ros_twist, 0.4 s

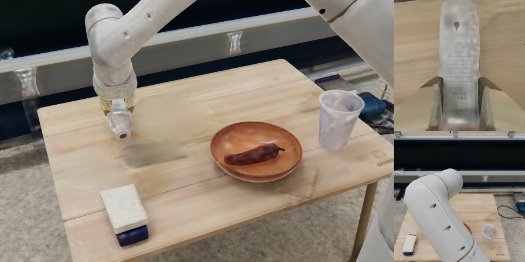R 694 254 74, 43 -6 -90, -15 -99 0, 51. Camera -232 442 665, 75 -33 -58, -40 -92 0

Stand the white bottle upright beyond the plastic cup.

twist: {linear: {x: -0.002, y: -0.010, z: 0.008}, angular: {x: 0.00, y: 0.05, z: -0.02}}
gripper: {position: 0.010}
